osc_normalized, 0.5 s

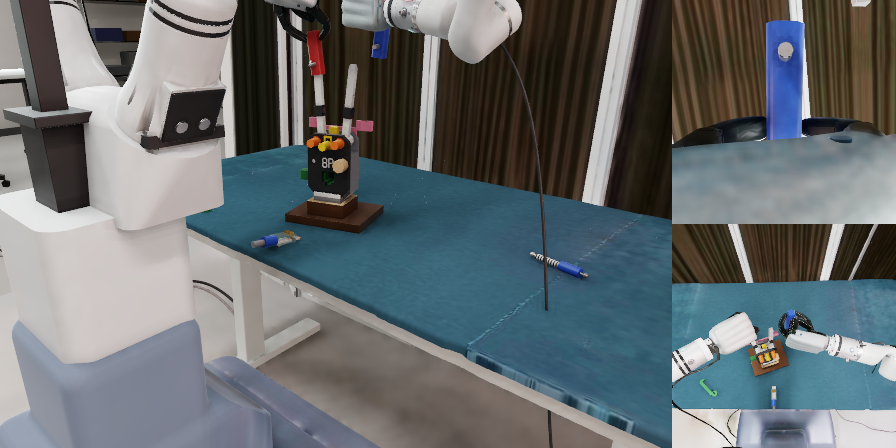R 480 -49 401, 91 31 -27, -29 95 10, 23, tips -9 99 119, -26 118 148, -24 69 86, -40 74 73, -55 78 62. L 449 98 364, 54 5 -84, 29 -95 13, 23, tips -13 96 118, 3 119 150, 10 72 83, 28 75 80, 45 79 71. Camera -314 -648 377, 70 63 -35, 67 -74 0

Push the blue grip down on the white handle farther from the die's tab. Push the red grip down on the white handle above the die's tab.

[0.000, 0.000, 0.000, 0.000, 0.000, 0.000, 1.00, 0.000, 0.000, 0.000, 0.000, 0.000, 0.000, 0.000, 0.000, 0.000, 0.000, 0.000, 0.000, 0.000, 0.000, 0.000, 0.004, -0.008, -0.089, -0.002, -0.011, 0.000, 1.00, 0.000, 0.000, 0.000, 0.000, 0.000, 0.000, 0.000, 0.000, 0.000, 0.000, 0.000, 0.000, 0.000, 0.000, 0.000]
